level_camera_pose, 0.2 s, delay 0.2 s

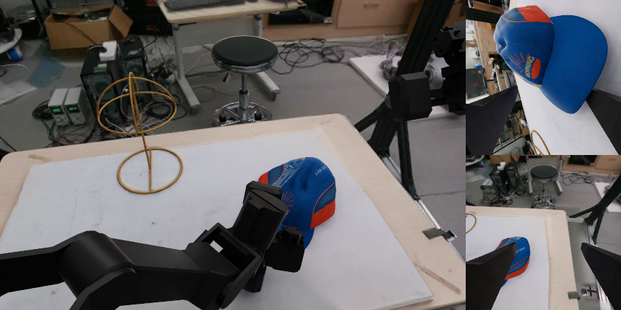R 298 275 439, -17 64 75, 97 -1 23, 86. L 57 507 359, 29 57 77, -19 82 -54, 86. Camera 578, 0 67 74, 100 0 0
R574569360483564575597499523086 L514627340529557577481582446086

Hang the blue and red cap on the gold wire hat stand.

R574569360483564575597499524086 L516624342531547582482588456086
